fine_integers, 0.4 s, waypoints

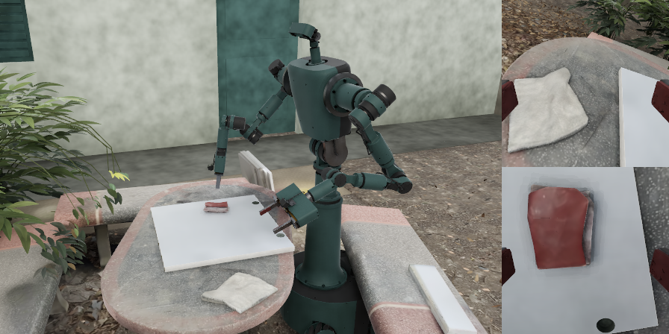R 407 -142 141, 13 1 -99, -32 -94 -6, 86. L 391 427 217, 92 1 -39, 13 -95 27, 86. Camera 912 1682 902, -32 -88 -34, -94 34 0
40665,-14244,14080,-30573,5138,-1896,8600,39146,42695,21692,24689,3959,16299,8600

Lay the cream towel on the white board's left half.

37587,-19437,21111,-30534,5255,-1852,8600,39146,42695,21692,24689,3959,16300,8600
